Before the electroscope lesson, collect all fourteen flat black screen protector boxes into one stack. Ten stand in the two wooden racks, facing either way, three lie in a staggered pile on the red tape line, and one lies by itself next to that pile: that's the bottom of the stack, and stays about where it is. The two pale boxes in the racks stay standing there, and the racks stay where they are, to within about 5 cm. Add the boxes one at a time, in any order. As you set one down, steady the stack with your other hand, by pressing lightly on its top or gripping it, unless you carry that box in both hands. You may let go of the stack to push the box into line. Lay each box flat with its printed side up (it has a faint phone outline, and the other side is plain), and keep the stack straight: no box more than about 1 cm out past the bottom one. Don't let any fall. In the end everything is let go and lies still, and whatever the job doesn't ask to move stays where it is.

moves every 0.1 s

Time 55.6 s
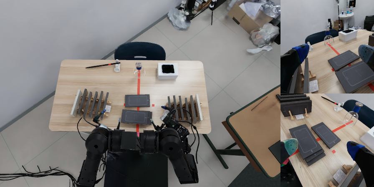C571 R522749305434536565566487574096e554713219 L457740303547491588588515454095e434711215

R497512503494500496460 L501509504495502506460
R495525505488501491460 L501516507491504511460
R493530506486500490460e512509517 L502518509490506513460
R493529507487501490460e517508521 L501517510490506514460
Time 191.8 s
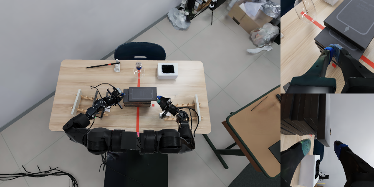C571 R526762333423508564501401514045e559728254 L472764340565556551561500421000e408713273

R526501501 L501474502501500499500
R523492500495503500500 L488472499501497501500
R513481499491505502500 L474473500501492502500
R503482496487505504500 L466486497500487507540
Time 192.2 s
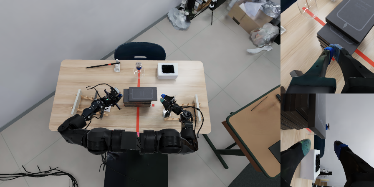C571 R531757334426510567506402521045e562726252 L466759337559562552566500425005e404708271

R499490495484506504500 L467497493498484509540
R500493496483507505460 L473501489496484509533
R499493496483507505460 L476502490496484508513
R499494496483507505469e501495485 L480500493496484507500
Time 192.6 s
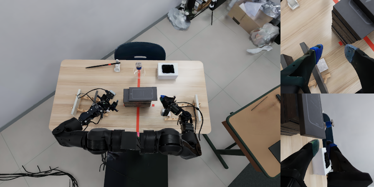C571 R530754333432519571519411541006e564723246 L454762332536574557581506441043e401703267

R499493496484507505489e500496486 L482500494495484506500
R499493497484508505500 L485497497495484505500
R497494497483507506500 L486495499495484505500
R497495500484507506500 L487495501495484505500
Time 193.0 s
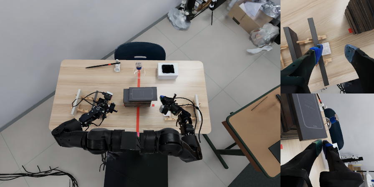C571 R530751333438529573532424557000e564722242 L445766327513585551592510461043e401703266

R497496503484507505500 L489495502495485505500
R497498504483506505500 L490496502496484504500
R497498507484506505500 L490496502496484504500e507514503
R498498510484506505500e505500514 L496494506499491502500e506513500
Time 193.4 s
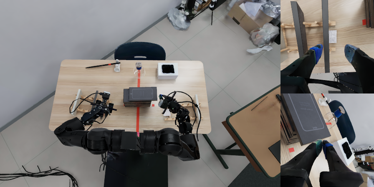C571 R529750335442540571545443569000e562724244 L439767324495591542597515479043e403706268

R498499509484506506500e508498517 L504493510504497499500
R499503508483504503500 L504495507504500498500
R499504508482505503500 L503494508504500498500
R499502510483505504500 L501493509504499499500
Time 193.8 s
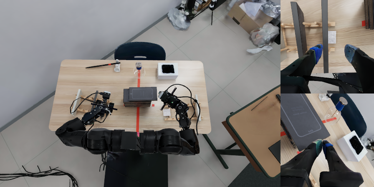C571 R528750340444551565556465575000e563725251 L440767324495591541597515480043e403708267

R497503508483505505500e507496523 L501493509504499499500
R499504508484505503500 L501494507504500499500e502506496
R504504508486504501500 L501495505e503507495
R503503507489504501500e511490517 L502501499
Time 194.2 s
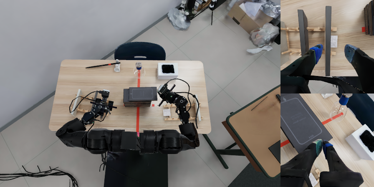C571 R526750343443559558563486576000e564724260 L440765327495589545597515482043e404709267

R503503506489504501500e513487517 L503502497
R505504505487503500500
R505503506488504501500 L499498502
R505502504494503500500 Le503507495
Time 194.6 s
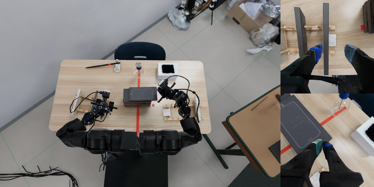C571 R526751345444565551567500574000e567722266 L440766326495589545597515481043e404709266

R504502500e505494502 Le503506496
R503503498e505495500 L501501498
R505502499
R505501500
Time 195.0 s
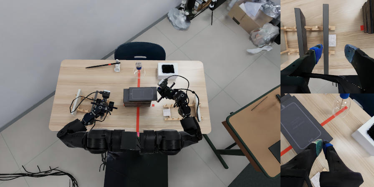C571 R525751345443565550567501574000e567721266 L440766326495589545597514481043e405710266

R505502500 L499499501
R504502499
R503502499
R502501499
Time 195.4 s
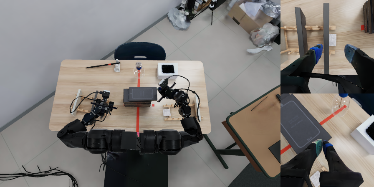C571 R526751345444566551568501574000e568721266 L440766326495589544597515481043e405710265

hold
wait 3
R510510495 L492510492499499501500
R519520490500500499500 L484521485498499502500
R520522489 L483521482497500503500
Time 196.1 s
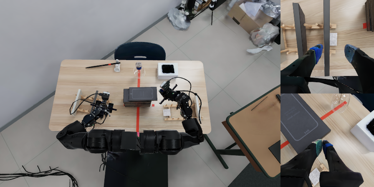C571 R530756343445567550567500574000e569720264 L438769323495589545597515481043e404710263

R509521494e508492497 L484521487498499503500
R500523497e505494502 L488522494e504508489
R491519497 L490525496e508514490
R481504500 L495525496
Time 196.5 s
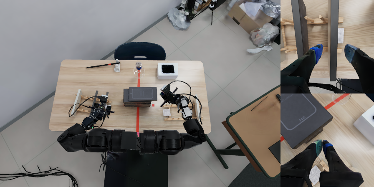C571 R532763341447568550568500573000e570718263 L434777322493589545597517481043e405712260

R476496503 L497517496498500500460
R472496501 L496507499499499500460
R476497501e498501506 L495501501500499500471
R477497501e499500506 L495501500500500499487
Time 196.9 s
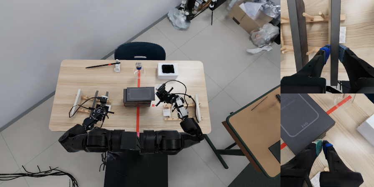C571 R524763342446568550568500573000e569720264 L432780322493589544597517481013e406713259

R482497500 L499487502500500500487
R488497501 L503473505500500500487e497496500
R489497500 L506463510e497495501
R489497500 L502474509503500500490
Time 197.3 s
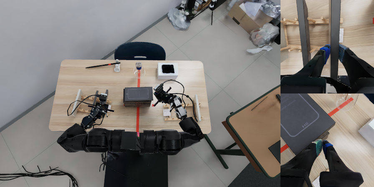C571 R521763342447568551568499573000e568720265 L434771323494590543597516481013e405712259

R491498500 L503476506
R491498501 L503469507
R491498501 L505464511
R494486502502499501500 L505462517504499497490e501502509
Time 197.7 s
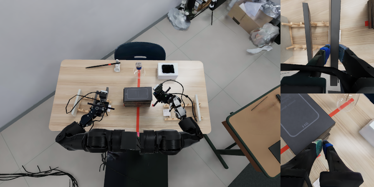C571 R520762342447568550568499573000e568720266 L436761324494591542597515481013e404710262

R498475502503500501500 L507462520504498494490e503505511
R492469508509502498540 L509468527505495490490
R490471513514505493540 L510476530505494486490
R480471513516504493540 L507480535506493484490
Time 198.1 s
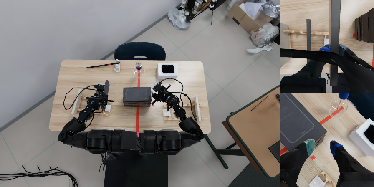C571 R519753345455565561571484569036e568720266 L439751333504589546599502488013e406713266

R475470512516504494522 L507483535506492483490
R474470512516504495509 L508484536506492482490
R475471513517504494500 L510484536506493481490
R475471513517504494500 L510484536506492481490
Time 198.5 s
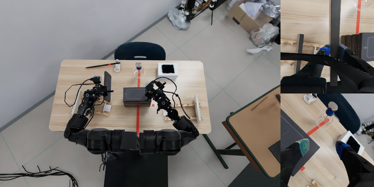C571 R512742351468554578572461557051e563724269 L442746346519583552598479498013e411718272

R474471512516504494500 L511483536505492481490
R476472512515504494500 L517482535505492482490
R477474512515504494500 L521481534505491483490
R483483507510503497500 L517486523504494488490
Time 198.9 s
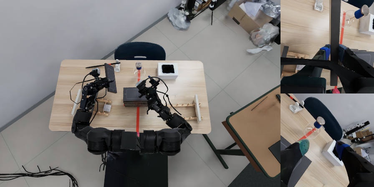C571 R505733356478539589570442542051e556727275 L448741357530575559591458507013e418722279

R484485506508502498500 L520487520503495489490
R485483509510504496500 L524486522502493488490
R483481508510503497500 L525485522503495489490
R483483507510502497500 L527484521503495489490
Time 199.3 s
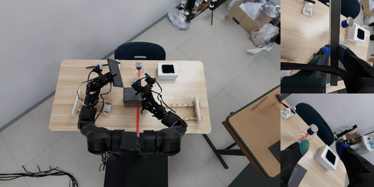C571 R501727359485528595567432531051e551728279 L456736365535569563582445514013e424724285

R485482508511503496500 L527485522503493489490
R484483507510503496500 L528485521503494490490
R488489504505501498500 L519490513502497493490e524505512
R493495502 L515491511502498494490e523505509
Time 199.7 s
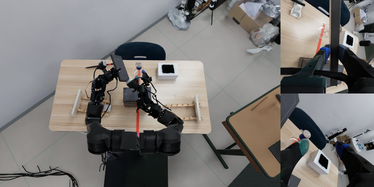C571 R498722361490519598564426521051e547728282 L464733371538564567575436518013e432725290

R496497501 L514492511501497494490
R496498500 L516493510501497494490
R496498500 L512491510502497495490
R496498500 L509493508501498496490
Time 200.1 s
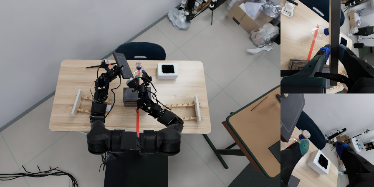C571 R498722361490519598564426521051e547728283 L469731374540560569570431520013e438726292

R496498499 L507494507501498497490e517501506
R497498500 L506494507501498497490e519502505
R498499500 L509494506501499496490
R498499500 L510495505501500497490
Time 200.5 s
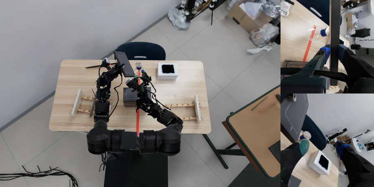C571 R497721361489518598564426521051e546728283 L471730376540559570567429521013e443726293

L506495505501499498490
L502496504
L500497502
L499497502
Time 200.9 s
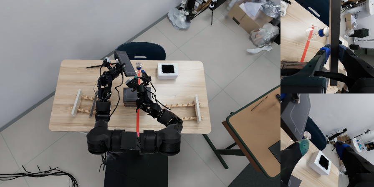C571 R497721361489518598565427521051e546728283 L472729376541558570566428521013e444726293

L499497502
L499498502
L500498501
hold
hold
